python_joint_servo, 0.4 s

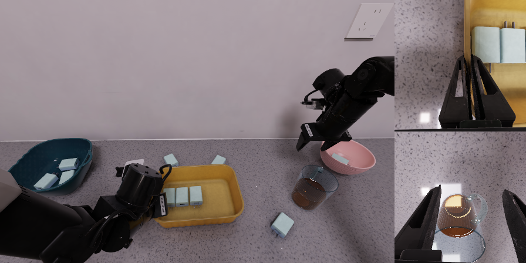R joints 3 135 -137 69 -1 6, 479 -305 132, 23 -2 -97, -4 -100 1, 62. L joints -37 111 -41 -27 24 -33, 360 143 64, 68 -7 -73, 7 -98 16, 7. Camera 120 31 489, 77 -1 -64, -1 -100 0
right.servo_j([0.058, 2.361, -2.384, 1.213, -0.014, 0.103])
right.gripper.move(0.062)
left.servo_j([-0.638, 1.943, -0.713, -0.464, 0.414, -0.571])
left.gripper.move(0.007)

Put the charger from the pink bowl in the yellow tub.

right.servo_j([-0.058, 2.412, -2.451, 1.192, -0.071, 0.265])
left.gripper.move(0.002)
